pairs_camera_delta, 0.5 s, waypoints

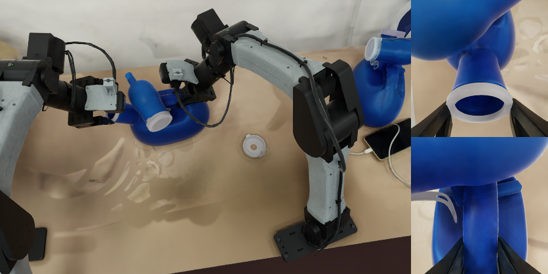R -68 -97 796, -66 47 58, -29 -88 37, 31. L -229 -65 749, 44 14 89, 3 98 -17, 56. Camera 803, 3 -42 -91

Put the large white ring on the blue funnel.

R: position x=+1 y=+0 z=+3 rotation rx=-0.4 ry=+0.8 rz=+0.6 grip=-31 | L: position x=+3 y=+2 z=+4 rotation rx=+0.2 ry=-0.7 rz=+0.3 grip=-3
